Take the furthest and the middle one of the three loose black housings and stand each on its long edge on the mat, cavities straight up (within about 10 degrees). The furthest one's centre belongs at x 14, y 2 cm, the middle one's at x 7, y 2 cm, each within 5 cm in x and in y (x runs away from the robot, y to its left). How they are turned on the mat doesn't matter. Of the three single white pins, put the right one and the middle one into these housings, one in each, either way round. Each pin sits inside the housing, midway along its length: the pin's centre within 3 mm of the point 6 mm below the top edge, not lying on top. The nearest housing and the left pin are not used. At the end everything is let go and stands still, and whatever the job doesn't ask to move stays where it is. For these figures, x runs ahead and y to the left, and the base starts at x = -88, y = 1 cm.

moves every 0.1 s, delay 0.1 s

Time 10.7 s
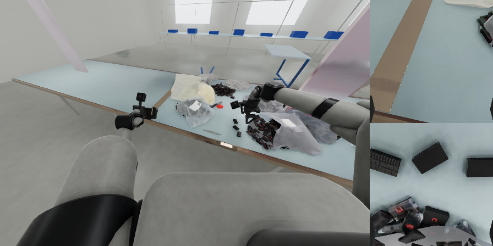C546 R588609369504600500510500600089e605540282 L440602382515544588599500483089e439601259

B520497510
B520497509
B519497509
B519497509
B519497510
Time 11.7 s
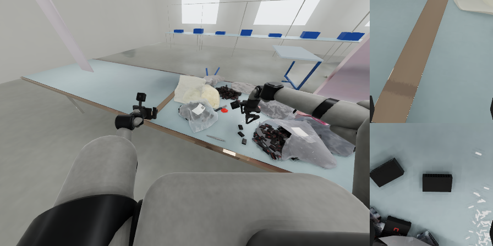C546 R589613366504600500509500600089e606544280 L440606380515544588599500483089e440605257

hold
hold
R501509501499501492461
R503519502498501484461
R497524503497500482477
R496520504498500483500
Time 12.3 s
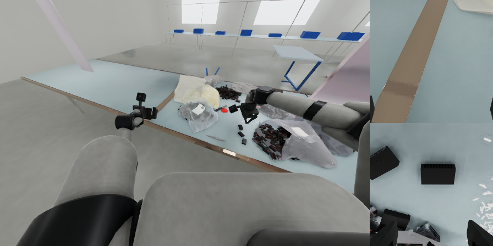C546 R591619366520598497510501599051e603545283 L440606380515544588599500483089e440605257

R498508505500501490500e484496515
R499506505500501491500e484493515
R502504507501501489500
R501506507500501489500
R495507503499500494500
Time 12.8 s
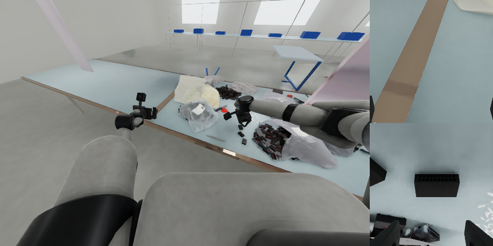C546 R592626367542591494512501599050e595547290 L440606380515544588599500483089e440605257

R497505502
R500505501e493495505
R503506501e493494505
R501505501
R497503504
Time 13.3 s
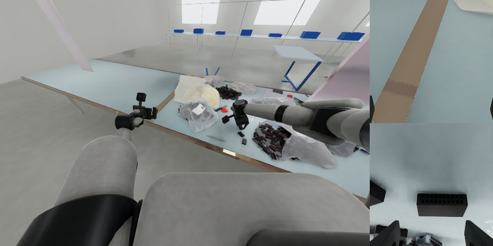C546 R592630366546589493512502599050e591548293 L440606380515544588599500483089e440605257

R498503503
R500501502
hold
hold
hold
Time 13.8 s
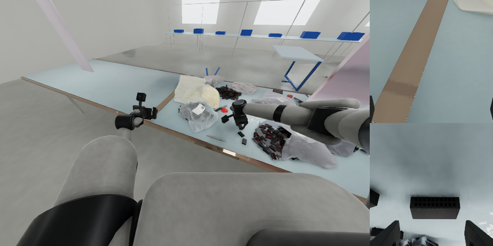C546 R591631368545589494512501599050e590548293 L440606380515544588599500483089e440605257

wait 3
R499503500
R498506501500502500500
R497505501
R497505501
R499504501
R502505500e495498503
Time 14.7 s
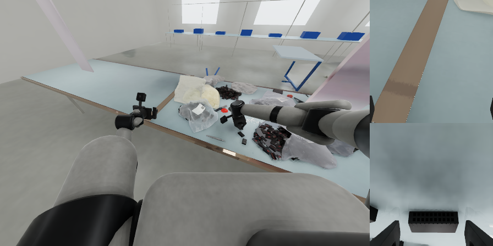C546 R590633368544589493513501599050e589550294 L440606380515544588599500483089e440605257

R502505501e495497503
hold
R500500500500500500500 B500500500
R500500500
hold
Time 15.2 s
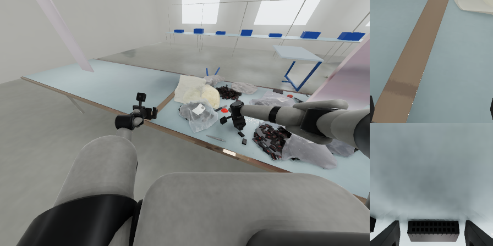C546 R590635368544590493513501599050e588550295 L440606380515544588599500483089e440605257

hold
hold
R501499500500500500460
R501499500500500500460
R500499500500500500464
R500499500500500500464
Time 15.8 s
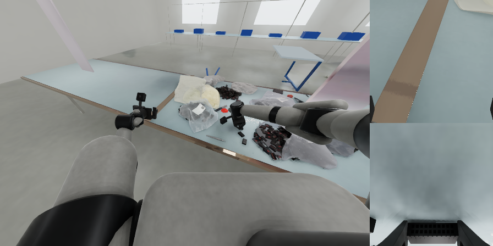C546 R590635368544590493514501599037e588550295 L440606380515544588599500483089e440605257

R500499500500500500464
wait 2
R499493500502501507490
R499486500505502514490
R502484501506504517490
R504487501506504517490
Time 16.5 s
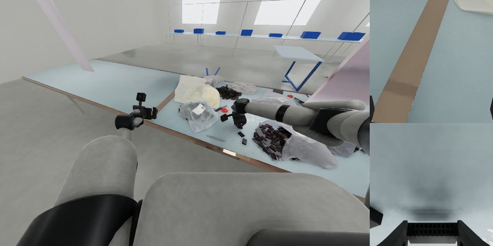C546 R588631368531595496515499599037e593548292 L440606380515544588599500483089e440605257

R497495500505503517490
R493500499504503517490
R491502501504503518490
R490503503505503518490
R490504503505504517490
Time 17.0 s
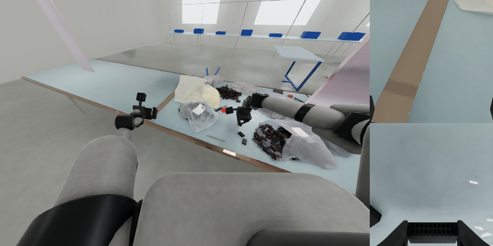C546 R586627371500600505522495597037e601548285 L440606380515544588599500483089e440605257

R489504503505504517490
R488503503505503518490
R489503504505503518490
R489504503505503518490
R488504504505504518490
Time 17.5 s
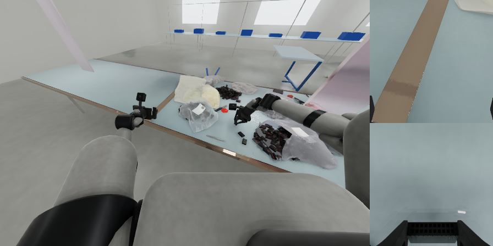C546 R580627374470594516530493595037e605552280 L440606380515544588599500483089e440605257

R491504504505504517490
R492504504505504517490
R492504504504504518490
R491504504504505518490
R491504505505505518490
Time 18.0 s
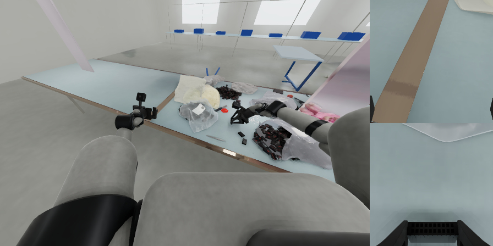C546 R575627376444579527537494593037e606559277 L440606380515544588599500483089e440605257

R487503505506504519490
R489505504505504518490
R491506504504504517490
R493505502502503512490
R496505501502502509490
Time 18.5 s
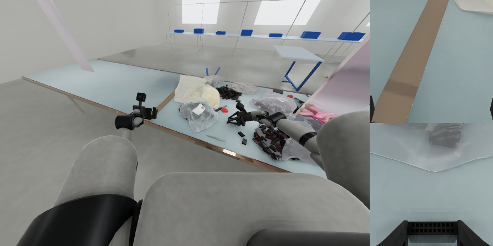C546 R571628379427557537544498590037e604568275 L440606380515544588599500483089e440605257

R498505501503501509490
R499506501502502509490
R497508499500502506490
R497506500
R499501502
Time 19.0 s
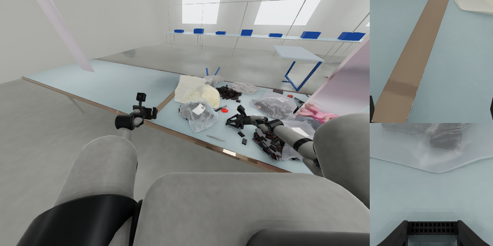C546 R570631378422548540546500589037e602573275 L440606380515544588599500483089e440605257

hold
hold
hold
R500500501500500501514
R500500501500500500509
R500500501500500500507
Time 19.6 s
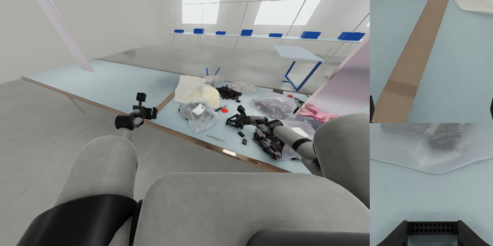C546 R570631379421547540546500589040e602574275 L440606380515544588599500483089e440605257

hold
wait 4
R504492497500499497500
R508485495500498495500
R512482495500497493500
R513485495500498492500
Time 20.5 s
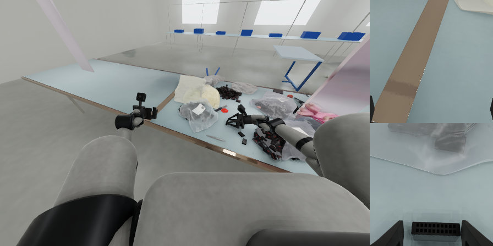C546 R571628377422550538543499590044e604571274 L440606380515544588599500483089e440605257

R508490492500495488500
R506496490499493484500
R507498491499493482500
R507497492500493482500
R506498491500493482500
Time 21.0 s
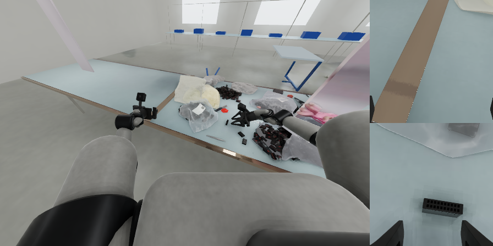C546 R575626373433568530532490594044e608562273 L440606380515544588599500483089e440605257

R506499490500493482500
R507498491500493482500
R507498492500493482500
R507498491500492482500
R506498490500492483500
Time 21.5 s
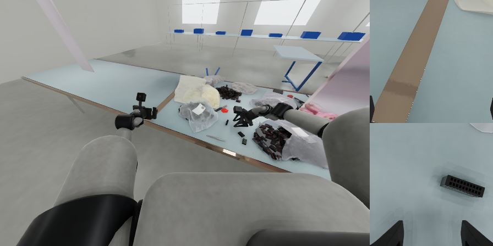C546 R577626368454586521515484598044e610554272 L440606380515544588599500483089e440605257

R506498490500493483500
R506498490500493482500
R506498491500492482500
R506497491500492482500
R506497491500493483500
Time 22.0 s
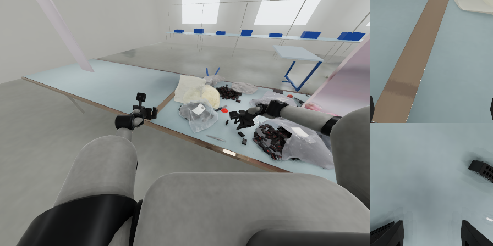C546 R580627363480597516495482598044e611548272 L440606380515544588599500483089e440605257

R505498491500493483500
R506498491500493482500
R505497490499492483500
R504496491500492483500
R504496493501493483500e499501500
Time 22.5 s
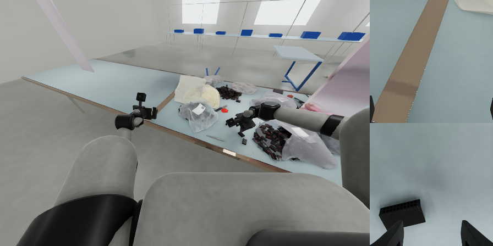C546 R583627357510599514477489597044e610545272 L440606380515544588599500483089e440605257

R503498492500493483500e499503500
R504500490499493483500
R502503489499493484500
R499501493500493486500
R499497499501496492500
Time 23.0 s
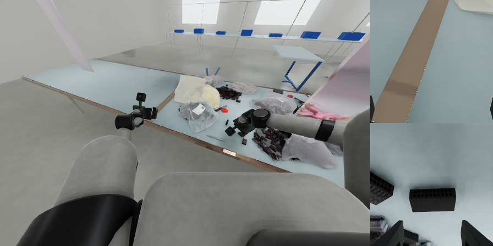C546 R587628352536592515464499593044e610545272 L440606380515544588599500483089e440605257

R498500501501498498500
R499503501
R499506500
R498507500
R500506498
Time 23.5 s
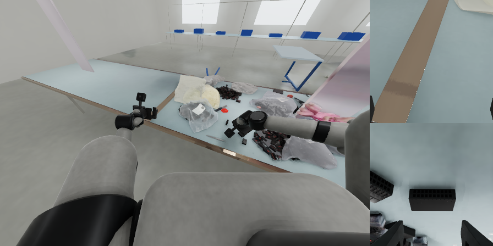C546 R586629352541589518460501591044e609546273 L440606380515544588599500483089e440605257

R500503499
hold
hold
R500504501
R500508501
R499508500
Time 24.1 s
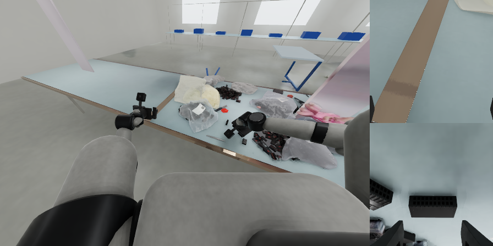C546 R586631352542589518460501591044e609547273 L440606380515544588599500483089e440605257

R499507500
R499506501
R500508500
R500508500
R500505499
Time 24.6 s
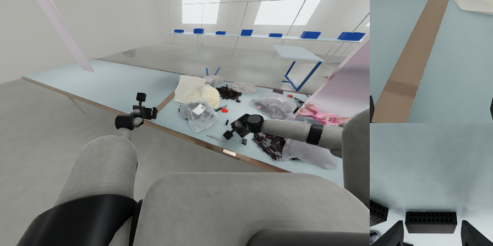C546 R586634352541589517460501591044e608549274 L440606380515544588599500483089e440605257

hold
hold
hold
R499500500500501500460
R499500500500501500460
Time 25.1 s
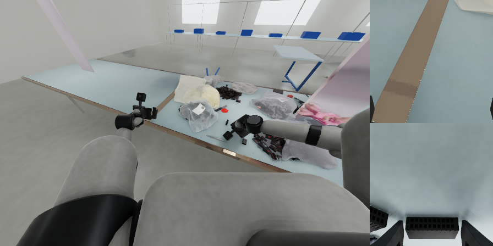C546 R586635352542589517460501592040e608549274 L440606380515544588599500483089e440605257

R499501500500500500464
R501501500500500500464
R501500499500500500464
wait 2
R499493500499502507490
R498486500498505515490
R498484501498505518490
